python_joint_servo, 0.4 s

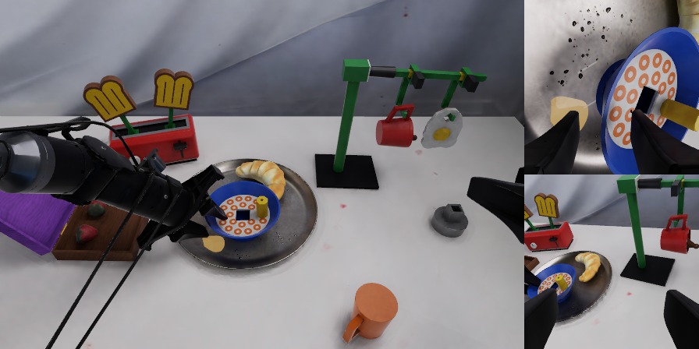R joints -25 54 -24 82 57 -92, 268 -253 242, 82 47 -33, 41 -88 -24, 76. L joints -20 112 -62 -61 29 8, 385 83 50, 30 -52 -80, 35 -73 59, 36. Camera 17 -5 497, 73 0 -68, -1 -100 -1
right.servo_j([-0.441, 0.947, -0.418, 1.424, 0.994, -1.603])
right.gripper.move(0.076)
left.servo_j([-0.353, 1.962, -1.074, -1.059, 0.500, 0.133])
left.gripper.move(0.036)

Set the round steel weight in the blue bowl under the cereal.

left.servo_j([-0.320, 1.843, -1.065, -0.894, 0.586, 0.042])
left.gripper.move(0.037)
